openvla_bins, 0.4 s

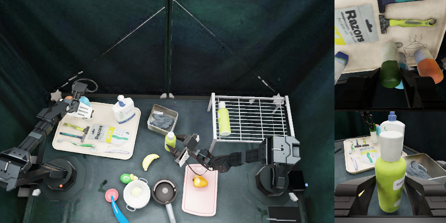R 18 130 1269, -81 -41 42, 56 -74 37, 45. L -383 -3 1331, 11 7 99, -95 -28 13, 37. Camera 1304, 1 -44 -90

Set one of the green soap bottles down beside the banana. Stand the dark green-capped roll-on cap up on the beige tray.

128 134 139 129 129 128 158 128 128 128 128 128 128 124
